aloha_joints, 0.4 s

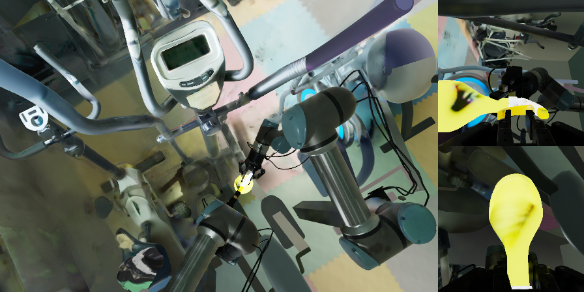R joints 88 -15 102 -130 -47 -148, 366 -85 671, -52 70 -50, -80 -59 0, 31. L joints 27 26 84 -291 -93 -273, 335 -15 710, 40 -92 1, 4 2 100, 24. Camera 359 74 2074, 16 -10 -98, -52 -85 0
[0.465, 0.456, 1.473, -5.078, -1.625, -4.757, 0.27, 1.536, -0.253, 1.772, -2.270, -0.828, -2.575, 0.35]

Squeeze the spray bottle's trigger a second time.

[0.462, 0.450, 1.449, -5.048, -1.622, -4.757, 0.27, 1.537, -0.253, 1.772, -2.270, -0.828, -2.575, 0.00]
